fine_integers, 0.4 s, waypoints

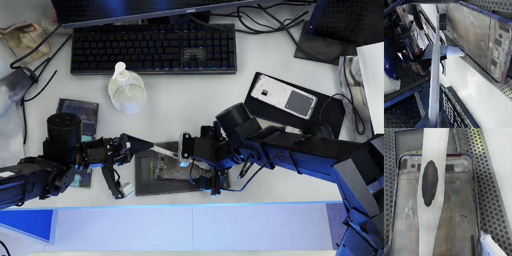R 270 -26 16, 3 63 -78, 100 -6 0, 74. L 288 80 92, 26 -89 -38, 17 43 -89, 7. Camera -2 -4 866, 39 -2 -92, -1 -100 1
26960,-2551,1640,-18860,-17767,-6671,7409,28802,8019,9214,37,23709,-15306,710

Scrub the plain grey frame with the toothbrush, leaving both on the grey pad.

26863,-2750,1617,-18907,-17694,-6607,3312,28906,15089,7503,-2993,23736,-15655,18
